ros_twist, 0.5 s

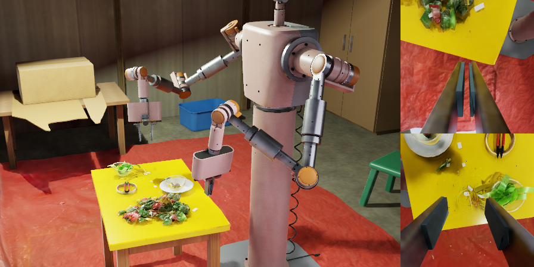R 501 -239 158, 6 33 -94, 98 -19 0, 42. L 417 314 149, 5 -20 -98, -97 -23 0, 4. Camera 938 1682 893, -32 -88 -34, -94 34 0

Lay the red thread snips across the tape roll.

right_twist: {linear: {x: 0.000, y: -0.003, z: 0.003}, angular: {x: 0.00, y: 0.00, z: 0.00}}
right_gripper: {position: 0.042}
left_twist: {linear: {x: 0.000, y: 0.000, z: 0.000}, angular: {x: 0.00, y: 0.00, z: 0.00}}
left_gripper: {position: 0.003}
